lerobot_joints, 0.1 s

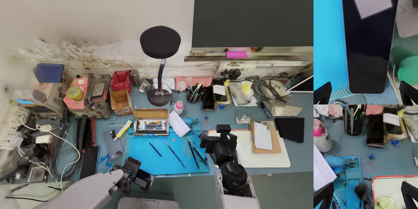R joints 6 -9 -1 98 0 -41 0, 596 -300 193, 78 -9 -62, 0 -99 14, 89. L joints 25 34 -68 -92 -42 35 70, 402 74 61, -1 0 -100, -95 33 1, 89. Torso joints -117. Base. Head 0 63. Camera 456 -52 760, 43 3 -90, 7 -100 0
{"right_j1.pos": 5.8, "right_j2.pos": -8.8, "right_j3.pos": -1.1, "right_j4.pos": 97.8, "right_j5.pos": -0.2, "right_j6.pos": -40.8, "right_j7.pos": 0.5, "right_grip.pos": 99, "left_j1.pos": 24.7, "left_j2.pos": 33.7, "left_j3.pos": -68.2, "left_j4.pos": -92.1, "left_j5.pos": -41.7, "left_j6.pos": 35.1, "left_j7.pos": 70.1, "left_grip.pos": 99, "t1.pos": -116.5, "forward.pos": 0.0, "left.pos": 0.0, "turn_left.pos": 0.0, "pan.pos": 0.0, "tilt.pos": 62.6}

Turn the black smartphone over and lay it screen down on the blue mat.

{"right_j1.pos": 5.8, "right_j2.pos": -8.8, "right_j3.pos": -1.1, "right_j4.pos": 97.8, "right_j5.pos": -0.2, "right_j6.pos": -40.8, "right_j7.pos": 0.5, "right_grip.pos": 99, "left_j1.pos": 24.5, "left_j2.pos": 33.1, "left_j3.pos": -68.2, "left_j4.pos": -90.9, "left_j5.pos": -41.7, "left_j6.pos": 34.4, "left_j7.pos": 68.8, "left_grip.pos": 99, "t1.pos": -116.5, "forward.pos": 0.0, "left.pos": 0.0, "turn_left.pos": 0.0, "pan.pos": 0.0, "tilt.pos": 62.8}
